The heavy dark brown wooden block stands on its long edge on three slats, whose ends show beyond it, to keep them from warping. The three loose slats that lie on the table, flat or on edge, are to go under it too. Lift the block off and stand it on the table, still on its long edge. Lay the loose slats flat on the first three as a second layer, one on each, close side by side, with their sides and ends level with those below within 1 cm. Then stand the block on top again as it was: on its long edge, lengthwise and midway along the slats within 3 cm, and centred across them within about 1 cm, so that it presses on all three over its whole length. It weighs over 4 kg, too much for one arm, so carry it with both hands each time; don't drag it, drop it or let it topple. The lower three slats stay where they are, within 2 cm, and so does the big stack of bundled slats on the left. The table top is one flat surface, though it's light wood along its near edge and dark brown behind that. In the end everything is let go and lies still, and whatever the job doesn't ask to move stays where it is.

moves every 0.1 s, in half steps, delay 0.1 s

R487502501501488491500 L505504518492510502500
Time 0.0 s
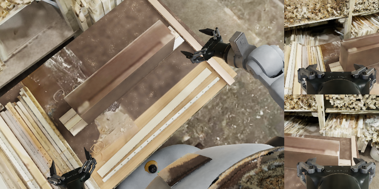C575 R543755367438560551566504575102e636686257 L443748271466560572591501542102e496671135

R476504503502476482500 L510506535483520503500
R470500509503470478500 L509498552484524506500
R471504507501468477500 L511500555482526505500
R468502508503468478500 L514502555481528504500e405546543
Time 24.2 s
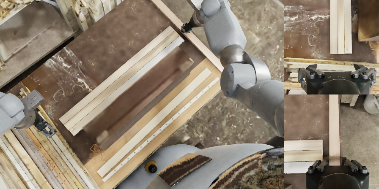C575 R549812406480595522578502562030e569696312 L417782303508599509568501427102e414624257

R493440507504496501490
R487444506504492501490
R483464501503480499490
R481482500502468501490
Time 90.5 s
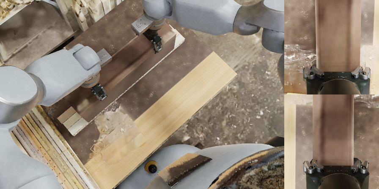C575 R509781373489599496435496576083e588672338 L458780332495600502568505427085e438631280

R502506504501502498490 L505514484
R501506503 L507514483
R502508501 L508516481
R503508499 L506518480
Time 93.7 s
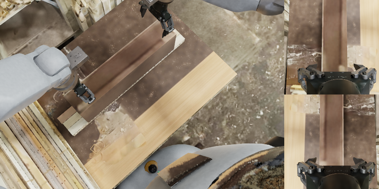C575 R514752377485598490435498576101e599660342 L455752325508599511568502427102e421607264

R502498504 L498496503
R502500504 L496498502
L498498503
hold
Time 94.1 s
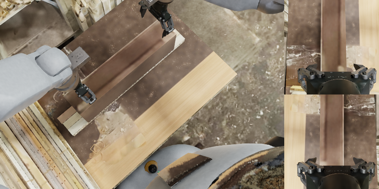C575 R514752377485598490435498576101e599659343 L455752325508599511568503427102e421606265

hold
hold
hold
hold
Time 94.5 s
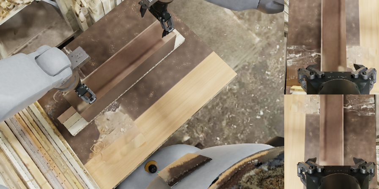C575 R514752378485598490435498576101e599659343 L455752326508599511568503427102e421606265

hold
hold
hold
hold
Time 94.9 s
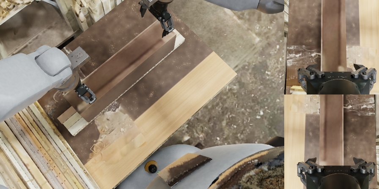C575 R514752378485598490435498576101e599659343 L455752326508599511568503427102e421606265

hold
hold
hold
hold
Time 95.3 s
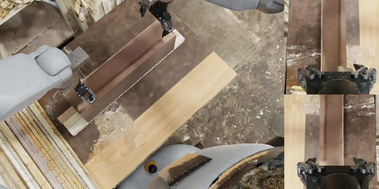C575 R514752378485598490435498576101e599659343 L455752326508599511568503427102e421606265

done
